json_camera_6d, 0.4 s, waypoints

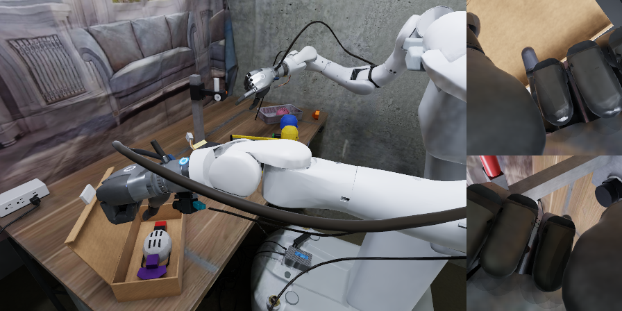R 45 -218 1012, -63 57 53, 68 8 73, 74, tips -53 -119 236, -52 -210 237, -13 -141 136, 7 -140 130, 21 -146 122. L -210 124 492, -28 85 45, -95 -19 -24, 46, tips -64 143 221, -64 200 221, -25 149 130, -6 151 126, 10 156 118. Camera 546, 0 -86 -51
{"right": {"position": [0.045, -0.218, 1.012], "rotation": [-0.373, -0.818, 0.439, 0.681, 0.080, 0.728], "gripper": 0.074, "thumb": [-0.053, -0.119, 0.236], "index": [-0.052, -0.210, 0.237], "middle": [-0.013, -0.141, 0.136], "ring": [0.007, -0.140, 0.130], "little": [0.021, -0.146, 0.122]}, "left": {"position": [-0.210, 0.124, 0.492], "rotation": [0.117, 0.493, -0.862, -0.952, -0.192, -0.239], "gripper": 0.046, "thumb": [-0.064, 0.143, 0.221], "index": [-0.064, 0.200, 0.221], "middle": [-0.025, 0.149, 0.130], "ring": [-0.006, 0.151, 0.126], "little": [0.010, 0.156, 0.118]}}

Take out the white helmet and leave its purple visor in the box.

{"right": {"position": [0.045, -0.218, 1.012], "rotation": [-0.373, -0.818, 0.438, 0.680, 0.080, 0.729], "gripper": 0.076, "thumb": [-0.053, -0.119, 0.236], "index": [-0.052, -0.210, 0.237], "middle": [-0.013, -0.140, 0.136], "ring": [0.007, -0.140, 0.130], "little": [0.021, -0.146, 0.122]}, "left": {"position": [-0.128, 0.197, 0.487], "rotation": [0.106, 0.481, -0.870, -0.994, 0.070, -0.082], "gripper": 0.044, "thumb": [-0.064, 0.143, 0.221], "index": [-0.064, 0.200, 0.221], "middle": [-0.025, 0.149, 0.130], "ring": [-0.006, 0.151, 0.126], "little": [0.010, 0.156, 0.118]}}
